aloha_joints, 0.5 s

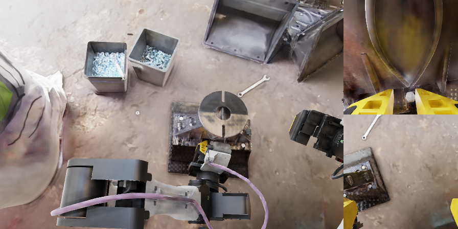R joints -13 77 97 -83 -5 -11, 275 -215 299, 46 -2 -89, -1 -100 1, 94. L joints -71 90 34 -9 -72 -61, 234 -22 93, 94 19 -29, 18 -98 -6, 21. Camera 17 30 785, 35 11 -93, 37 -93 3
[-1.231, 1.575, 0.590, -0.160, -1.248, -1.057, 0.22, -0.220, 1.343, 1.700, -1.450, -0.087, -0.185, 1.00]

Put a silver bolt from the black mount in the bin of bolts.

[-1.219, 1.631, 0.600, -0.064, -1.288, -1.041, 0.23, -0.220, 1.343, 1.700, -1.450, -0.087, -0.185, 1.00]
